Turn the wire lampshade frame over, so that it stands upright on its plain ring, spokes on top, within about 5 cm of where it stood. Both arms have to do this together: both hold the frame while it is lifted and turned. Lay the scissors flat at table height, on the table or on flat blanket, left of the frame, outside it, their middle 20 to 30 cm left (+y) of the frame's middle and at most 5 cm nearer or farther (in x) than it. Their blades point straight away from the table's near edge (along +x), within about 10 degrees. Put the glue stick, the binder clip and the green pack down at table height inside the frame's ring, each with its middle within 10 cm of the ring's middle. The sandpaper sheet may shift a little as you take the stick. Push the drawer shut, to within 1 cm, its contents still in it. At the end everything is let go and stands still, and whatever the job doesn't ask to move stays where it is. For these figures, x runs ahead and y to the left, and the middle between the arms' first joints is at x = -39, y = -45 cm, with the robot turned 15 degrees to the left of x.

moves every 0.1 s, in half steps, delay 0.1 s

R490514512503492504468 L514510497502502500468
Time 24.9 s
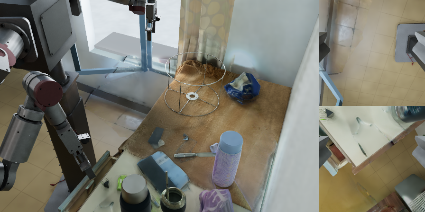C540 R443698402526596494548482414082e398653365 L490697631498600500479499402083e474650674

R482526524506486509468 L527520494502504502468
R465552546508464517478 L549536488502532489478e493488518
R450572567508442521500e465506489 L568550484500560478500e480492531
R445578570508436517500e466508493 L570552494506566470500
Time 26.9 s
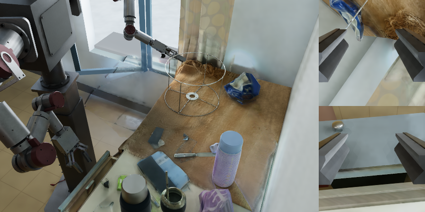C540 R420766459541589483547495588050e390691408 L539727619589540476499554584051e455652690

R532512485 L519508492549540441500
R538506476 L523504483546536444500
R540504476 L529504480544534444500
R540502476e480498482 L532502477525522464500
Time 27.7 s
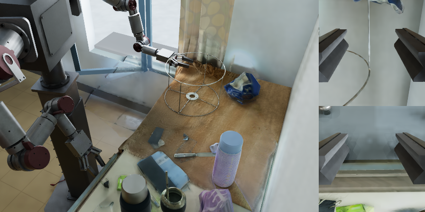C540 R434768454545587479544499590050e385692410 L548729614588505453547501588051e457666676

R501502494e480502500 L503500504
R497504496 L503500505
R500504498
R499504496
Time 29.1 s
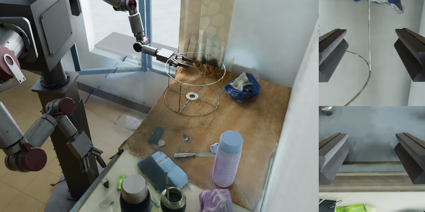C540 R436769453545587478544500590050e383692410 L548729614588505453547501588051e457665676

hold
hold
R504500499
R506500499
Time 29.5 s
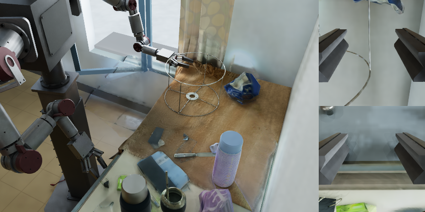C540 R437769452545587478544500590050e379692410 L548729614588505453547501588051e457665676

R504500497e486500501
R504500497e484500501
R504500497
R504500497
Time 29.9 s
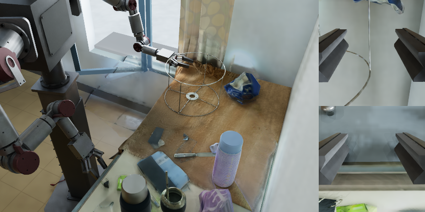C540 R437769451544587478544500590050e378692410 L548729614588505453547501588051e457665676

hold
R504500497
R506500499
R508500498
R500500500
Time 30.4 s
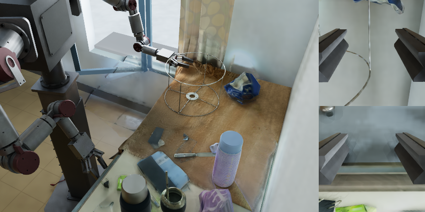C540 R437769452544587478544500590051e378692410 L548729614588505453547501588051e457665676

R500500500
hold
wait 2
R499484506
R495470515
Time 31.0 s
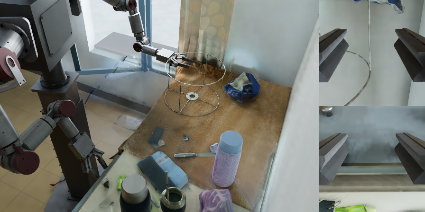C540 R437769452544587478544500590051e378692411 L548729614588505453547501588051e457665676

R510446541500492492500
R525424562501482485500
R542418575502470479500
R555418581505464474500
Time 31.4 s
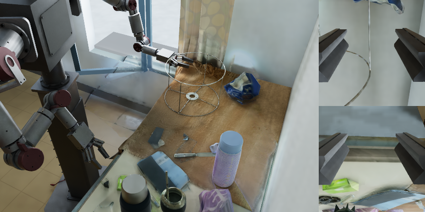C540 R441756460552583482535498594051e381693414 L548729614588505453547501588051e457665676

R563420577505464474500
R567424576505464474500
R573428575503464475500e531494492
R576430572501464475500e531492492
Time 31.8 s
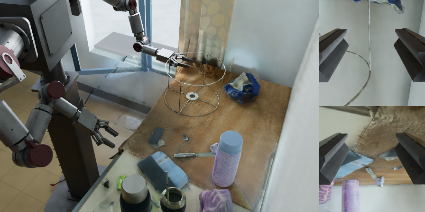C540 R454740478570572502506491599051e388692414 L548729614588505453547501588051e457665676

R578436572503468477500
R582438571504468479500
R588440572503466477500
R592444569503466477500
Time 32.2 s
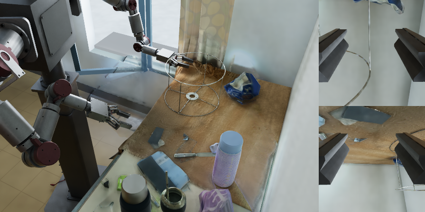C540 R470726494577559523478490597051e398689411 L548729614588505453547501588051e457665676

R595450566501466477500e552472475
R598452568503466475500e546470476
R597460566507466474500
R601464565505464473500
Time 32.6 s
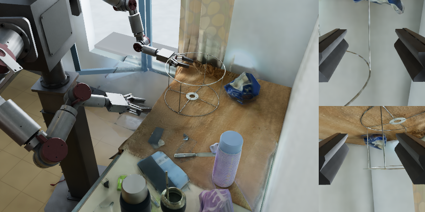C540 R490716510577544546452494587051e410683407 L548729614588505453547501588051e457665676

R600476561503470477500
R596484558505478483500e545478532
R565492546502488491500e523496540
R537502531
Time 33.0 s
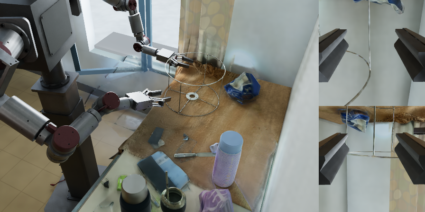C540 R510713522573532561435502576051e421676407 L548729614588505453547501588051e457665676

R516502517
R503496505
hold
hold
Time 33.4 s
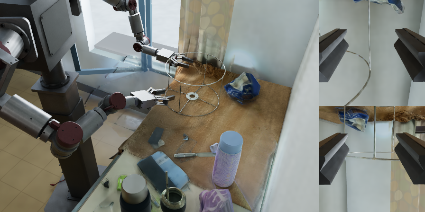C540 R513713525572531562435501576051e423676412 L548729614588505453547501588051e457665676

R506504509502504500480 L509502492500498500480
R511508516502506500480 L518504486498498500480
R523516532500510500488 L538504474498496500489
R536522546500514500500e471530600 L556504464500494500500
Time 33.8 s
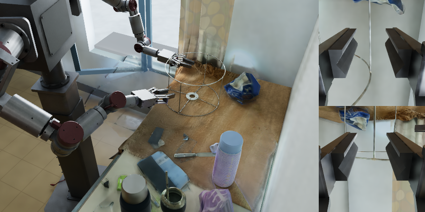C540 R515714527574531560437501578031e422678417 L551730612589506454546501589031e458667674

R541524559502514500500e475522615 L566504454
R541532563505514503500 L572504453498496500500
R538518554 L561500461
R527510541 L547498468
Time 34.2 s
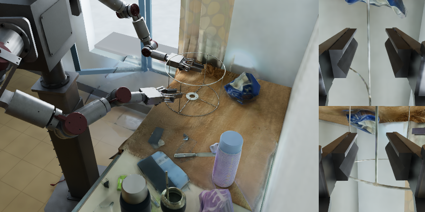C540 R525720537580531552446500584031e418680437 L564732604590506457543501590031e462670664

R519504521 L527500480
R511498512 L512498489
R505498505 L505500495
hold
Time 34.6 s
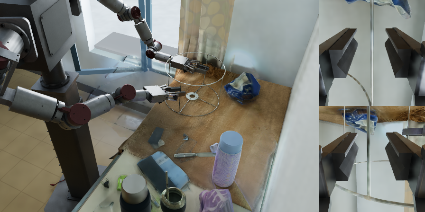C540 R529721541580530552446500584031e420678444 L569732601590506457543501590031e463671658

hold
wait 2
R500500500500500500494 L500500500500500500494
R500500500500500500494 L500500500500500500494
R500500500500500500489 L500500500500500500489
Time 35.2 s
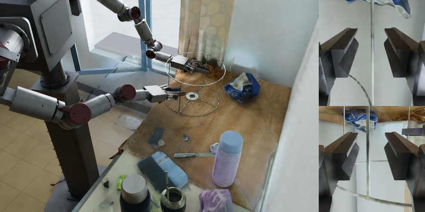C540 R529721541580530552446500584027e420677445 L570732601590506457543501590027e463671658

R500500500500500500489 L500500500500500500489
R500500500500500500489 L500500500500500500489
R500500500500500500491 L500500500500500500491
R500500500500500500493 L500500500500500500493
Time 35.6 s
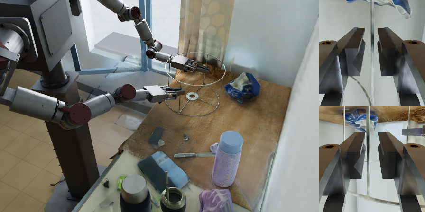C540 R529721541580530552446500584011e420677445 L570732601590506457543501590011e463671658

R500502500500500500495 L500500500500500500495
hold
hold
hold
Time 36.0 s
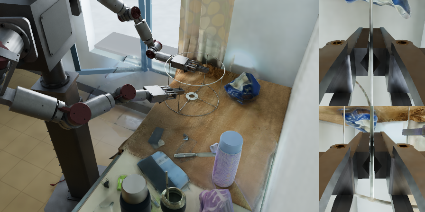C540 R529721541580530552446499584003e421677444 L570732601590506457543501590004e464671659

hold
L500500500500500500504
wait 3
R500482498 L500484500
R499468496498502500500 L498468500502500498500
R502434498 L501432504
R502404500 L503404504
R504386497504500499500 L506384509500498500500
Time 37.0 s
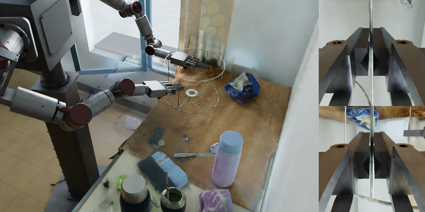C540 R528712540580532550447500585003e423676441 L569723601590506457543500590004e466664667

R505378495506502499500 L504376509500498502500
R502376491514506499500e509492492 L495376507507504513500
R500378490525508501500e497502496 L487378507513512522500
R488412482535506513500 L465400509517522533500
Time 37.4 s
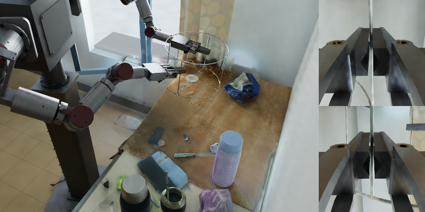C540 R528686539582528551449493586003e428673437 L568699600588514455545500589004e466646684

R481440475541504520500 L447424509519530545500
R474466471540500525500 L429442511514534550500
R466484472537496529500 L418452511508532551500
R458496472535490532500 L401468506501528553500
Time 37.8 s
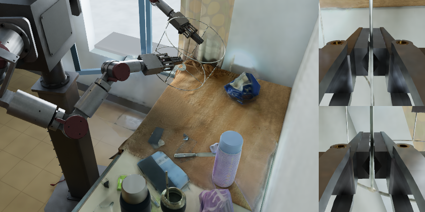C540 R523674536578524557453462580003e425675431 L553686600564548440563511577004e457622699

R449502472535486530500 L393466504492526553500
R447506472532486528500e474514432 L384476499484520552500
R446510474532484528500e472510432 L383480495482514551500
R445512479532484528500 L379488498476510552500
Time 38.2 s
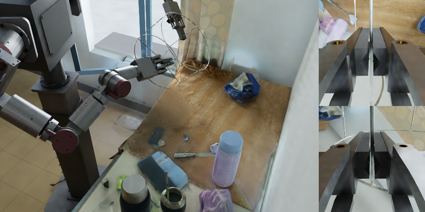C540 R512673532566524572457433561003e422677418 L529681600529562427566542562004e452616703

R445516479530486528500 L381488496472506551500
R443516483531488532500 L383492497466502554500
R446518485530488535500 L387494497462500555500
R453518489528492535500e483496457 L403496497460496555500
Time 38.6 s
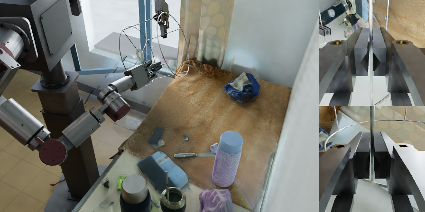C540 R499675528552518584468413539003e416678406 L504677598504549413548576545004e448613705

R461518490524496536500e483498469 L418496496458496554500
R473518489519500535500 L440496496456494552500
R478516494518502537500 L456496495453494550500
R489516496514504538500 L482500493453494550500
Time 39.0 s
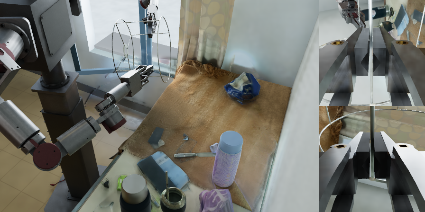C540 R491679527545517588493403522003e413679401 L488674597493516402513598515003e451617703

R501516496512506538500 L501500494455494548500
R514514497510508539500 L527500494455494548500
R522512498510508541500 L546502495455494548500
R535512499508512539500 L568502492457494548500
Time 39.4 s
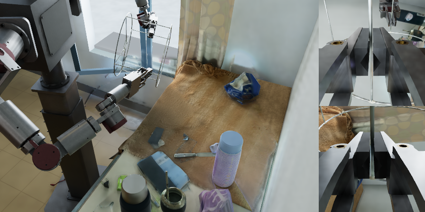C540 R491683527542522588525404512003e413679402 L491674596498481402475595482004e460637694

R543512501508514541500 L584504493457494550500
R550510504510516539500 L598504490459490549500
R552512506510520541500 L608506490463488550500
R553512510512522540500 L614508491470484551500
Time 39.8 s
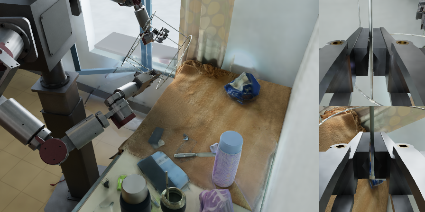C540 R501686527545530584555417500003e419677407 L512675596517456412442568454004e464659677

R553510512514522540500 L616510490474482552500
R548512515519522541500 L617514494481478555500
R546512517521524541500 L615516495487474556500
R533518522523530542500 L609518496494474558500
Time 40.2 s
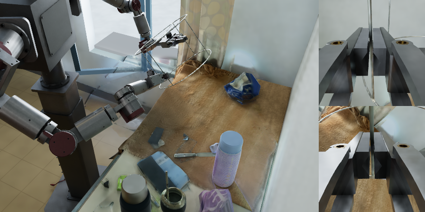C540 R513690528549536579577440479004e423676416 L537679594549456425429530436004e463663672

R524520526527534541500 L607520492498474558500
R508530531528536537500 L596526489505472552500
R497536535528540537500 L585534487512474551500
R486560540527542531500 L572558481515480544504
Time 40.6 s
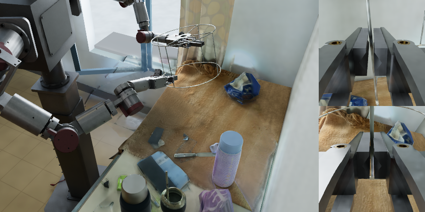C540 R518695532559537572581474447003e419679427 L559686592577484438438503422005e466653680

R478582543526544527500 L563574477517484535500
R473606536519532521500 L540596477515492522500
R475616530511522512500 L523608481508498511500
R485622515505512505500 L507620486505500505500
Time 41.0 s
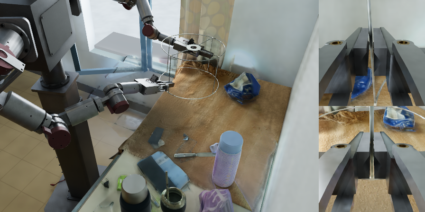C540 R516712540571537559565498424003e405686444 L570703588584508446446498416004e469653675

R489622508502504502500 L498622490
R500598498 L494602491
R505572497 L494578491
R508540498 L495548495
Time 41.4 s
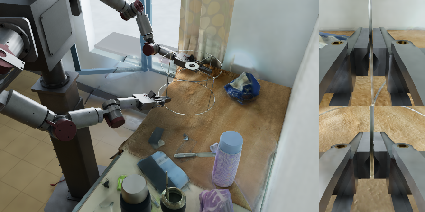C540 R513737542573537557562501421003e406686445 L571726586583510445445497416004e468666661

R508514498 L497522495
R502504500 L500508498
hold
hold
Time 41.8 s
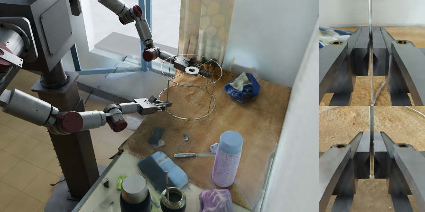C540 R514741541573538557561501421003e410684444 L571730586583510446446498416004e466669656

hold
R500500500500500500528 L498502502502500500528
R500500500500500500528 L500502500502500500528
R500500500500500500518 L500500500500500500518
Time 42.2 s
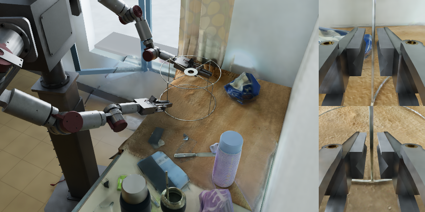C540 R514741541573538557561501421019e410684444 L571730586584510446446500416020e466669656

hold
hold
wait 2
R493496495 L493500506
R488492490 L484498511
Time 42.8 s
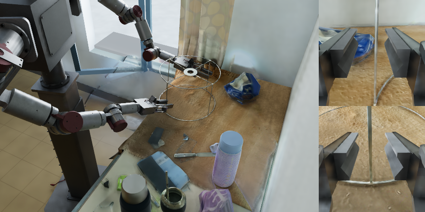C540 R514740541573537557562500421029e409685444 L571730587583510446446500416030e466669657

R469486468 L453496532
R454476446501502504500 L428492549
R456490405509516525500 L407492566499504504500
R465502377515526542500 L392492571499506504500
